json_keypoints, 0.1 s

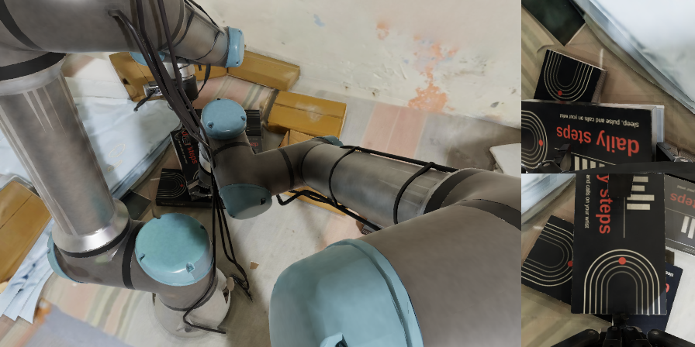R 189 453 51, 7 30 -95, 92 -38 -5, 1. L 255 611 82, -16 -26 -95, 35 89 -30, 88. Camera -117 -1 702, 49 47 -73, 69 -72 0
{"right": {"points": [180.2, 416.7, 165.4, 179.1, 456.5, 51.8, 198.2, 448.6, 50.7]}, "left": {"points": [273.4, 641.8, 196.2, 273.5, 658.7, 65.8, 235.7, 563.2, 97.7]}}

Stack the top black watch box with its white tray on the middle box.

{"right": {"points": [182.3, 419.9, 164.4, 180.3, 458.6, 50.4, 198.7, 450.9, 49.3]}, "left": {"points": [281.7, 647.5, 195.7, 278.7, 664.5, 65.4, 241.0, 569.6, 98.0]}}
